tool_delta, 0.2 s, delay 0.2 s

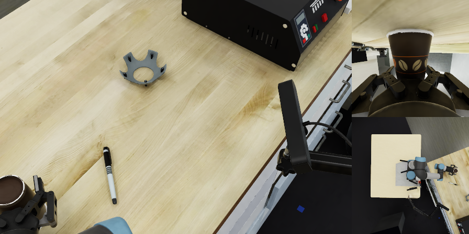R -294 692 370, -32 7 95, -95 0 -32, 85. Camera 773, 0 79 61, 100 -1 0

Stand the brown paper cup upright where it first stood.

R501500486500500500501
